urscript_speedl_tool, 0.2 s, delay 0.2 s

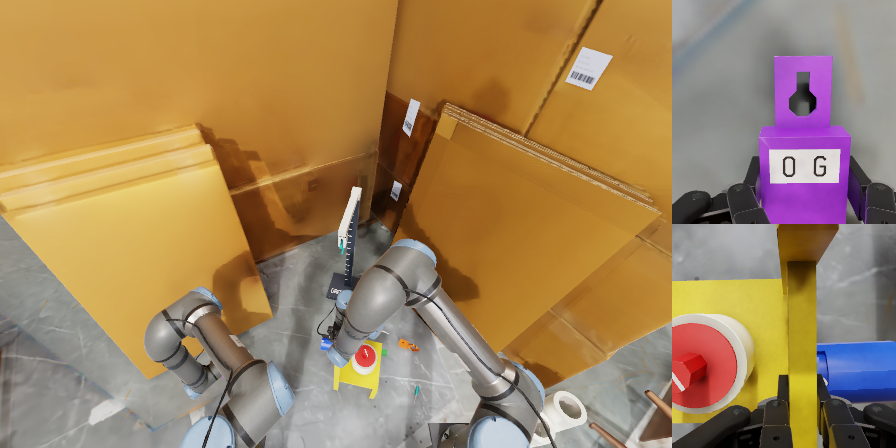R 48 1241 489, -3 99 -14, -98 0 21, 18. L -510 1549 502, 1 100 0, -99 1 16, 55. Camera 1576, 1 72 70, 100 -2 0

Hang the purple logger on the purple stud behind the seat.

speedl(in_tool([0.000, 0.000, 0.000, 0.00, 0.00, 0.00]), a=5) # right
rq_move(255) # right
speedl(in_tool([-0.025, -0.271, -0.021, 0.61, 0.62, -0.65]), a=5) # left
rq_move(210) # left
